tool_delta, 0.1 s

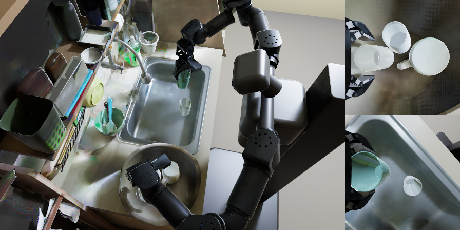R 63 1158 968, -3 99 -15, -83 -10 -55, 85. L -117 1130 312, 2 100 -5, 56 -5 -83, 85. Camera 1336, 0 85 52, 100 0 0

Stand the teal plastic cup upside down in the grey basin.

R528529475487512500483 L500500468501500500501
